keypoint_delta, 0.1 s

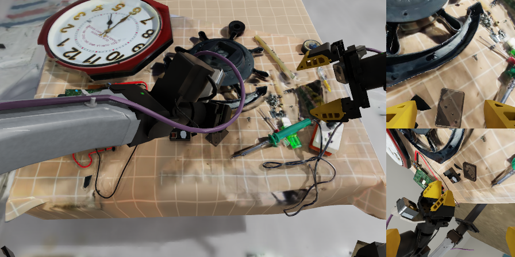R 233 366 296, -78 61 12, 43 68 -60, 89. L 44 453 301, 51 71 48, 83 -26 -49, 54. Camera 550, 0 87 49, 100 0 0

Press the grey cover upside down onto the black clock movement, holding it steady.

R498490491497494493490492501 L526490506485530468477517489
